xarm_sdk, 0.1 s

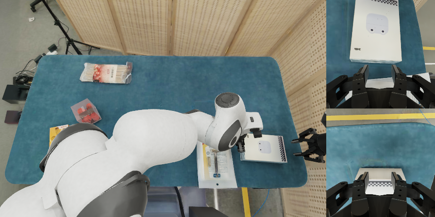R 356 -600 84, 1 26 -97, -100 5 0, 42. L 371 -360 83, -24 -44 -87, -97 5 24, 42. Camera 223 -28 847, 37 1 -93, 2 -100 0
right.set_servo_cartesian([355.6, -599.7, 84.4, 179.9, 15.1, -92.6])
right.set_gripper_position(420)
left.set_servo_cartesian([370.5, -359.8, 83.0, 164.5, -26.0, -85.8])
left.set_gripper_position(425)

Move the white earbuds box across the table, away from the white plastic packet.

right.set_servo_cartesian([360.2, -597.7, 62.7, 179.9, 15.2, -93.5])
right.set_gripper_position(419)
left.set_servo_cartesian([376.6, -358.9, 61.3, 164.5, -26.0, -86.6])
left.set_gripper_position(424)
